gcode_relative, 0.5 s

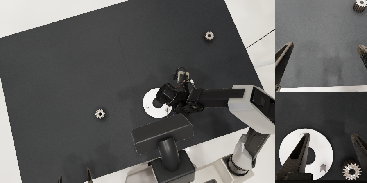R 339 -170 92, 50 -19 -84, -43 -90 -5, 65. L 140 319 135, 87 -4 -50, -7 -100 -3, 97. Camera 228 36 930, 18 -6 -98, -31 -95 0

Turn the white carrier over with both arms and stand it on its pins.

T1 G91 G1 X3.1 Y60.7 Z-2.4 A-3.4 B-4.1 C-5.0 S63.5
